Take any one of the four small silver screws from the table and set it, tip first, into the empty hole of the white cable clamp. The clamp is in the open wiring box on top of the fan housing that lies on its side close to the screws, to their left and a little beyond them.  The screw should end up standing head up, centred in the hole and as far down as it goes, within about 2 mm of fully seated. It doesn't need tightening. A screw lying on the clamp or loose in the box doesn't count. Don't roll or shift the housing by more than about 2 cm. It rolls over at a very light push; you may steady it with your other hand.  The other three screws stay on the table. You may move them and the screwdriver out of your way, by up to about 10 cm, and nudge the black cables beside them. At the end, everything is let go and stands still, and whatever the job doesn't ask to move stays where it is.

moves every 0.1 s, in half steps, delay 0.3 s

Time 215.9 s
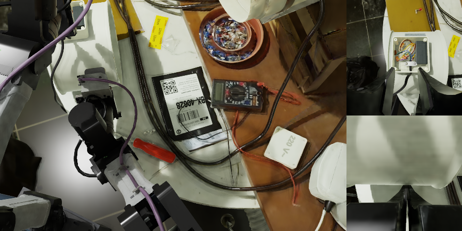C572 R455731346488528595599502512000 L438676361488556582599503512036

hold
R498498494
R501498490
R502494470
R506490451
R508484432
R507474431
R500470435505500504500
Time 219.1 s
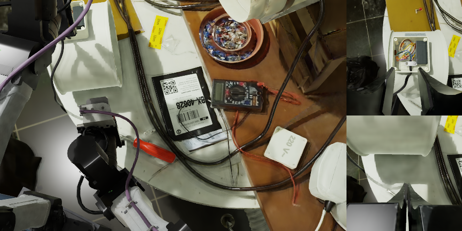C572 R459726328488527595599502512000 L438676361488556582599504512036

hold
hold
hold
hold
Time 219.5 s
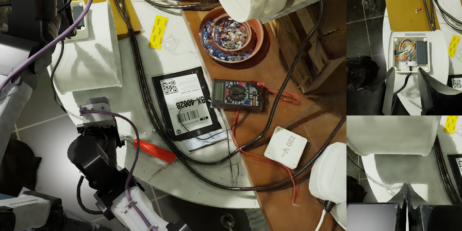C572 R459726328488527595599502512000 L438676361488556582599504512036

hold
hold
hold
hold
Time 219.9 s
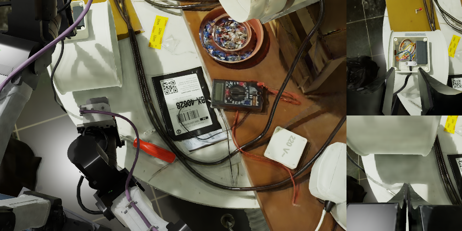C572 R459726328488527595599502512000 L438676361488556582599504512036

done
